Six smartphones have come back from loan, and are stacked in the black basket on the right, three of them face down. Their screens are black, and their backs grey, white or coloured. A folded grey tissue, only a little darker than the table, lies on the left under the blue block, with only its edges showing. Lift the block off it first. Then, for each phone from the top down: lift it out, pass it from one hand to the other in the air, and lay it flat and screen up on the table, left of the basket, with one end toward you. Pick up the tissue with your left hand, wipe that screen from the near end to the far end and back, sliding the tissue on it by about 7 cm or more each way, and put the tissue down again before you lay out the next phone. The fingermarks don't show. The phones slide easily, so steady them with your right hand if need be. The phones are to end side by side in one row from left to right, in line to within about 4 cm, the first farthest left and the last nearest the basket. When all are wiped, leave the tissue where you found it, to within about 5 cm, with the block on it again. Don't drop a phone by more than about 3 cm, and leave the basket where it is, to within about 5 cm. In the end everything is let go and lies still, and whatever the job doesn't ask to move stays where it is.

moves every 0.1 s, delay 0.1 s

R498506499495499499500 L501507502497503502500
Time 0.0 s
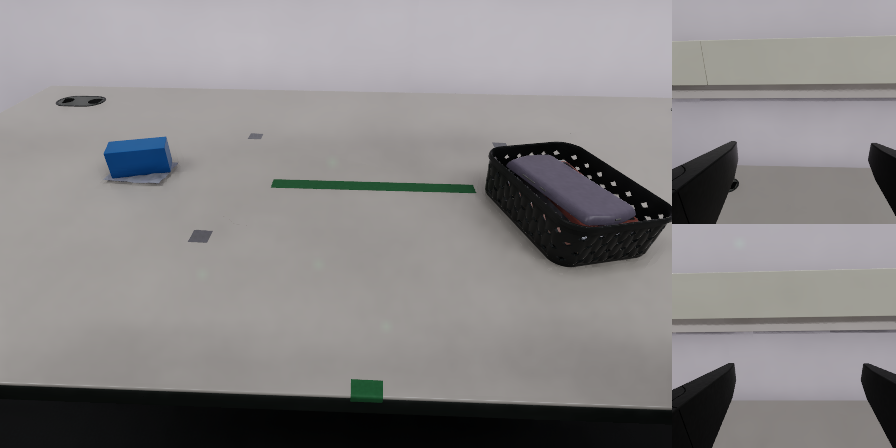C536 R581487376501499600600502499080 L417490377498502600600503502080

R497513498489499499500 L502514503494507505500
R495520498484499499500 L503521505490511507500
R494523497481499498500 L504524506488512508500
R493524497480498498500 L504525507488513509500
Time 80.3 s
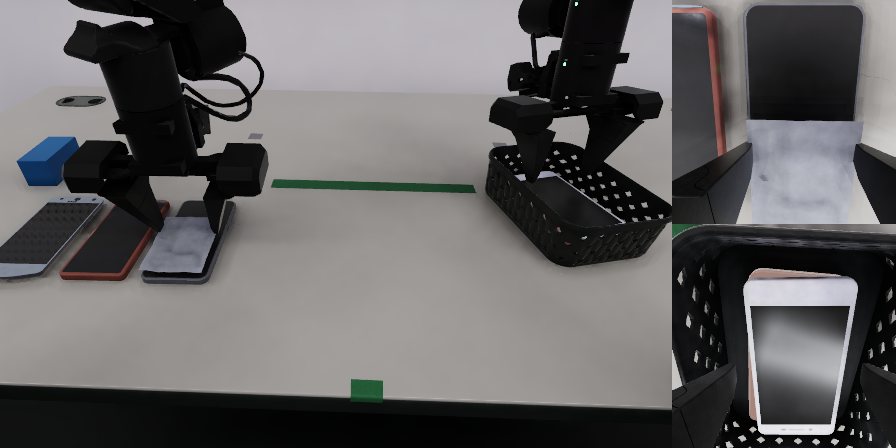C536 R565562364503599486597500525079 L454569345500600509600500498062

L500503504501500500500
L500501506
L501500516503500500500
L501500522505500500500
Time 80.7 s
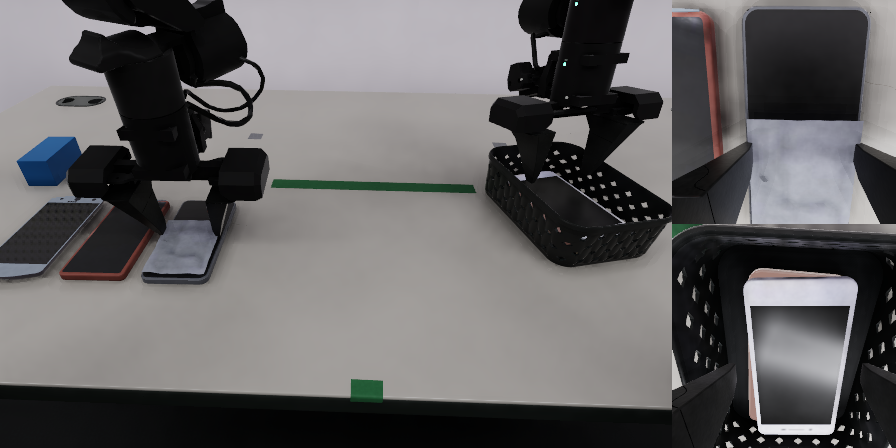C536 R565562364503599486597500525079 L454571347500600510600500498062

L500499528506500500500
L500499531506500500500
L501499533506500500500
L501500532506500500500
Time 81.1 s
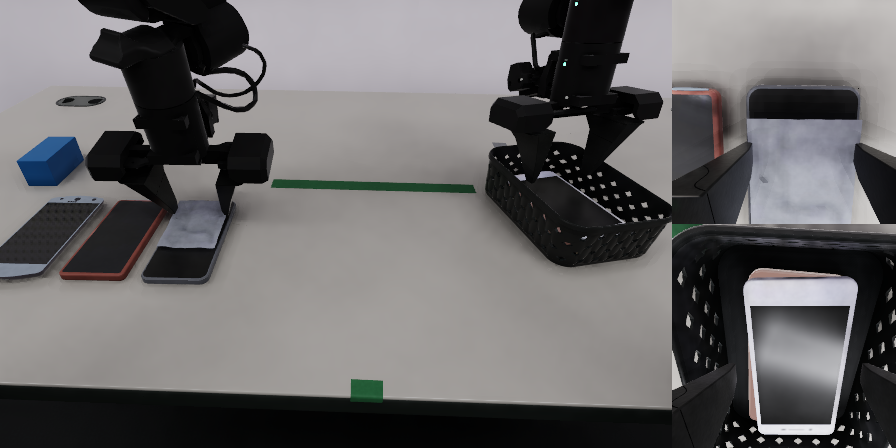C536 R565562364503599486597500525079 L455570358500598518600500499062

L501500528505500500500
L500499526505500500500
L500499519504500500500
L500500512
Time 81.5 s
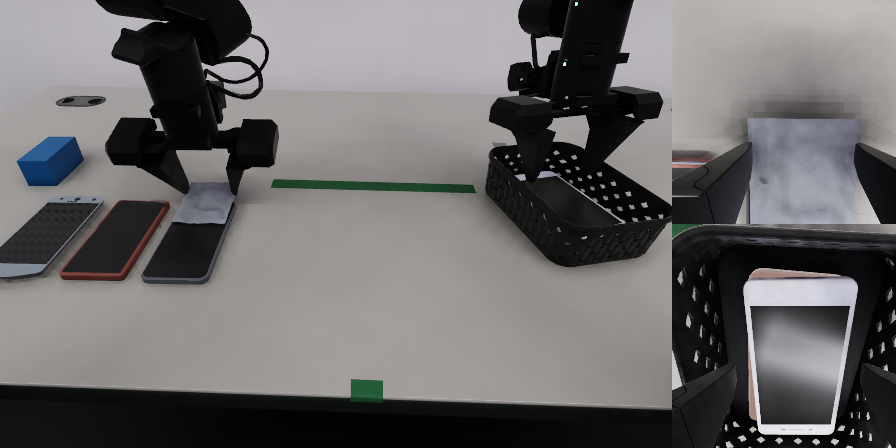C536 R565562364503599486597500525079 L455570369500597525600500499063

L500501501501500500500
L500500493502500500500
L499501481503500500500
L499501474505500500500
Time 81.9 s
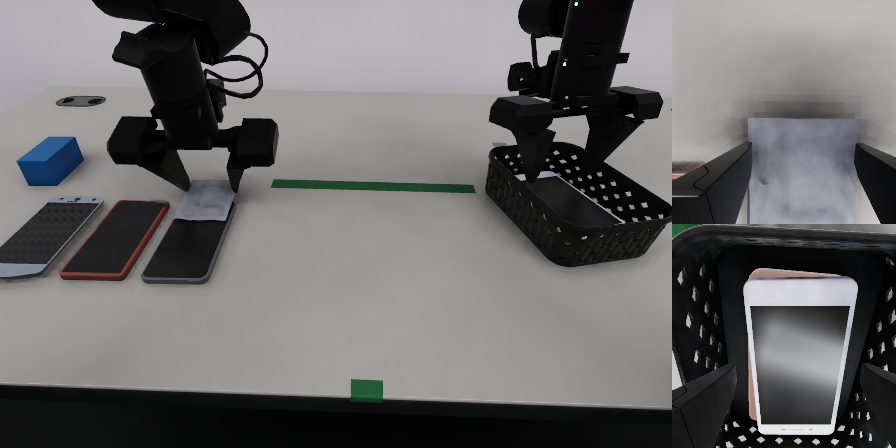C536 R565562364503599486597500525079 L455570369500596528600500499063

L499501468506500500500
L499501467506500500500
L500501466506500500500
L500500467506500500500
